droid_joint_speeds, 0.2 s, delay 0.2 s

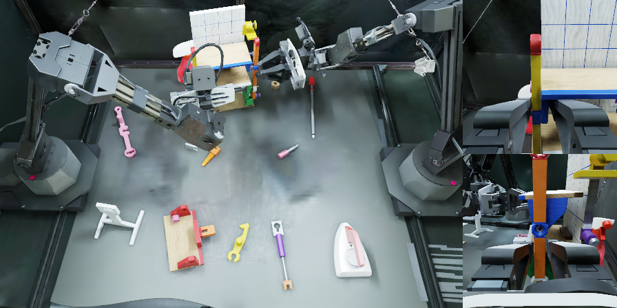R joints -57 30 24 106 78 -146, 262 -49 143, -23 97 0, 97 23 1, 14. L joints 2 30 16 82 97 -135, 224 107 177, 98 21 0, 21 -98 -1, 17. Camera -428 0 810, 54 2 -84, 2 -100 -1

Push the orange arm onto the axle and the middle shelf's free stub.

[0.05, 0.01, -0.02, 0.04, -0.03, 0.00, 1.00, 0.00, 0.00, 0.00, 0.00, 0.00, 0.00, 1.00]
